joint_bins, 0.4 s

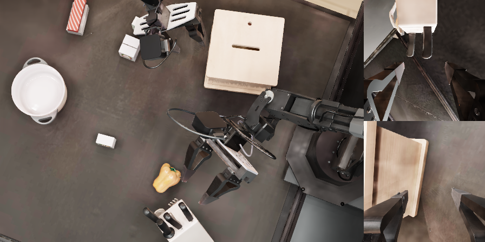R joints 20 31 4 -47 30 126, -111 88 51, 17 61 -78, 38 -77 -52, 59. L joints -5 -16 62 -87 -66 82, 182 208 182, 89 -37 -27, 46 70 54, 58. Camera 234 202 1303, -14 -6 -99, -36 93 0

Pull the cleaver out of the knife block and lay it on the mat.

128 128 128 128 128 128 255 128 128 128 128 128 128 253
